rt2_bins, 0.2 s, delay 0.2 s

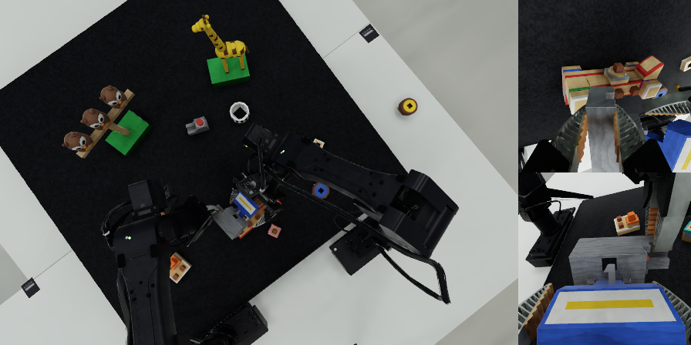R 265 8 155, -32 86 -40, 93 20 -30, 84. L 306 85 151, -16 -44 -89, 27 -88 38, 22. Camera 294 -49 833, 5 -3 -100, -57 -82 0

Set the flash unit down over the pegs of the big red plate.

0 126 132 126 128 128 128 18 128 128 128 128 128 128 255
